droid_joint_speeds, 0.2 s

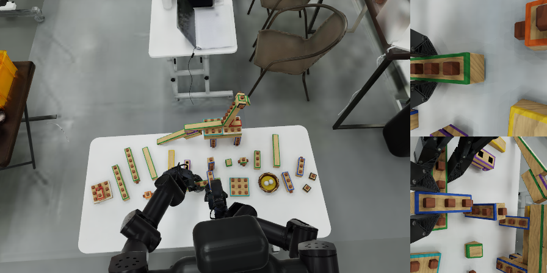R joints -23 -18 73 -76 -58 3 -47, 439 -9 56, 72 8 -69, 11 -99 -1, 31. L joints -34 10 -45 -44 159 -11 52, 459 47 17, 5 -49 -87, 99 11 0, 31. Camera 7 38 1464, 45 -2 -89, -7 -100 -1

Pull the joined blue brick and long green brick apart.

[-0.01, -0.02, -0.01, -0.04, -0.04, 0.04, 0.00, 0.58, 0.04, 0.02, 0.00, -0.01, -0.01, -0.01, -0.03, 1.00]
